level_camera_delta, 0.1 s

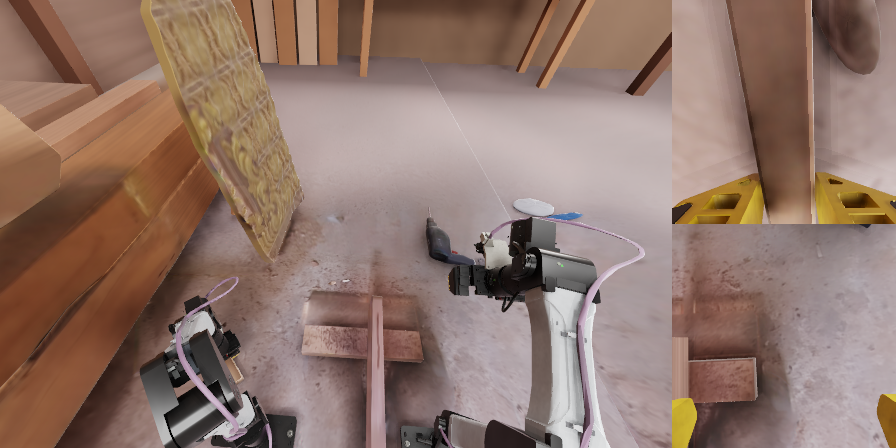R 340 534 313, 3 90 44, 100 0 -8, 94. L -308 821 237, -1 100 -1, 78 2 63, 25. Camera 842, 1 72 69, 100 -1 0

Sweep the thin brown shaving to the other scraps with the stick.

R500500500500500500501 L534504530501477499499
